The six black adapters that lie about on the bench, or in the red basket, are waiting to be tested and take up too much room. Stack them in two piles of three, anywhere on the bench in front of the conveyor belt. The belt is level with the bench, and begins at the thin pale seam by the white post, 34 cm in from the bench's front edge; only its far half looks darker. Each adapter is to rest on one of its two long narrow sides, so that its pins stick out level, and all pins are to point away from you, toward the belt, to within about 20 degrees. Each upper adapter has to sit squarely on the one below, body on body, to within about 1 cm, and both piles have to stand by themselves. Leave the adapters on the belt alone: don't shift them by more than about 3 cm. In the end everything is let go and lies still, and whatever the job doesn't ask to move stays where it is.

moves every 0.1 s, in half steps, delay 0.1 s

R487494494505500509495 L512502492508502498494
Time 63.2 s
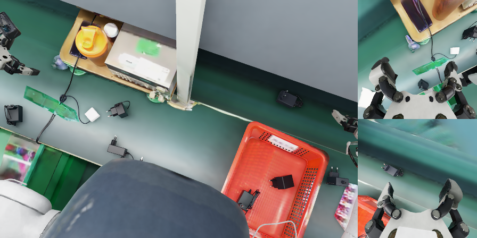C580 R635711296499562579600498503120e591679179 L382704336544583536564499423120e361665233

R475490489512500517495 L526502483515504495494
R448482475523500537493 L556508459527506487489e528552419
R421472463533500555495 L578508443539510483492e557574391
R407472453527502565492 L593522423535514486489
R399472449520502573494 L605522422534514487493
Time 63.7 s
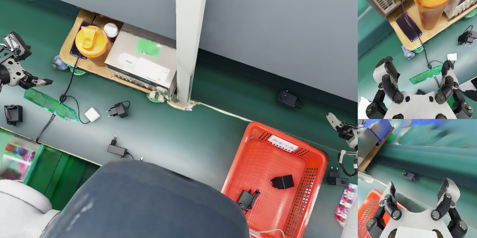C580 R616702289477535591590543507108e584684168 L400706324555563554558517421104e369675215

R397472449508502575492 L607536415517518494489e530498404
R399472449497502575495 L610550411500520500492e521492430
R396472452487500569493 L609558416483520506489
R397474454479498566495 L609562416471520509493
R396476458472498562492 L596560427468520511489e445454533
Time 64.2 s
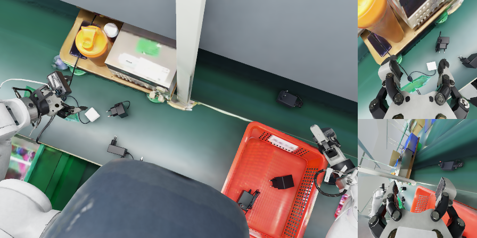C580 R592695278461522590548588500098e574688157 L424718306560568542546513412089e373675203

R398478458466496557494 L584556437468518511492e438454560
R396480460462492552492 L555548457476514510489
R400484463461492548495 L539532479489510504493
R398486466460490545493 L520520498496504501489
R399488468459490541495 L511512503498500501492e488488521
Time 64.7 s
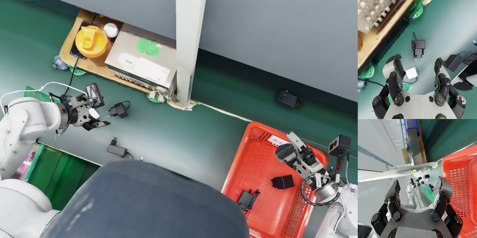C580 R563691267443530576499593462086e570688150 L438729297560577524537500407071e365670212

R400492470459486535492 L505506503e482480516
R400496472458484533494 L501504496
R403498475461484530492 L499504496
R402498477465482528495e584430487
R402512471461480523493e597418500
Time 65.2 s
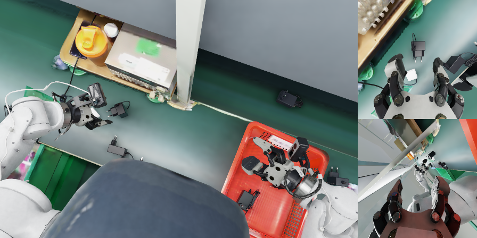C580 R538689261424533555481570431074e576683152 L439729297559577524537500407068e363668214

R402518469460478519495 Le490486508
R402516471468478517492 Le488484508
R407512478471482516494e543478543 L499502496
R415512486478486511492e528492541
R425514491485490507495
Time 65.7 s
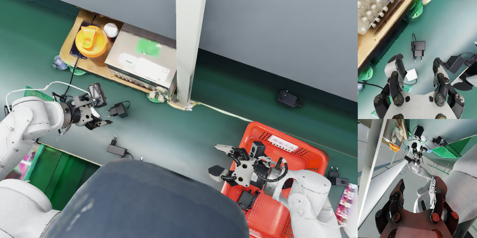C580 R514693256412534534484546413063e588675158 L439729297559577523537500407068e362667215

R435514502493494504493
R440512511499496503495e501518535
R459508511501498502492e514496531 Le492488507
R477510506500498500494 Le490488508
R490506503
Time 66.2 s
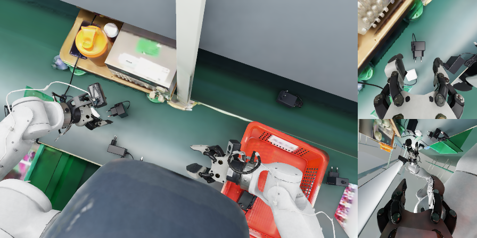C580 R504696257411533532485544412053e589678164 L439729297559577523537500407068e362666215

Re508494506
Re508492504
hold
hold
hold
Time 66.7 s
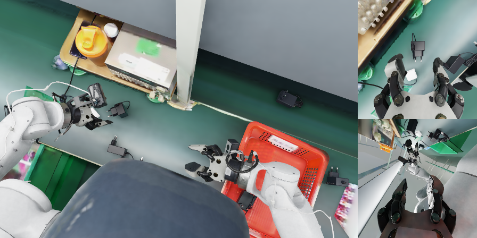C580 R503696258411533532485544412052e590677165 L439729297559577523537500407068e362667216

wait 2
L513518506
L525538511500498500500
L535548518
L542552520499496498500
L535540516
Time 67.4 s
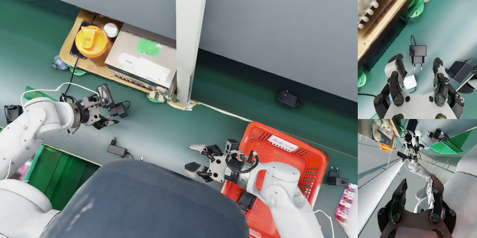C580 R503696258411533532485544412052e590677165 L445739300559577524539500408068e364671219

L525526511
L511510509502500499460
L504502505502500499460
L499500504500500500460
L499500503500500500460
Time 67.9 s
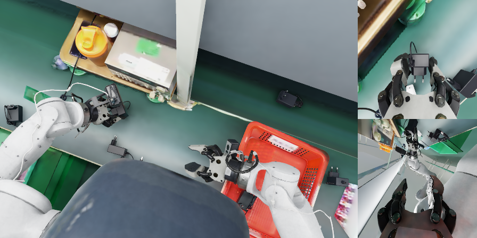C580 R503696258411533532485544412052e590677165 L448742301559577525539499408045e367675221

L499500503500500500460
L499500503500500500460
L501490502
L500478500
Re522476510 L501456502
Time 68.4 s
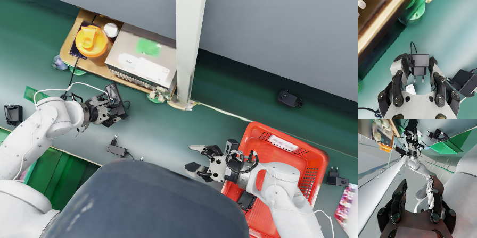C580 R503696258411533532485544412052e590677165 L448740301559577524539499408045e367674221

Re530468513 L499444503504502501490
R502504499 L507450496513516496490
L514462485521528493490
Re520474510 L520470472532542489490
Re525466513 L528468463541556484490
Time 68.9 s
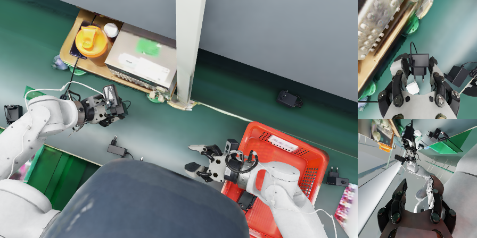C580 R503695258411532532484544412052e593674166 L451728298568569523519514403045e363669222

R504504499 L528472457542560482490e469454521
L527472462543560484490e461440548
L529474455544566486490
Re518476509 L529474455543564484490
Re518476511 L529472461545562483490
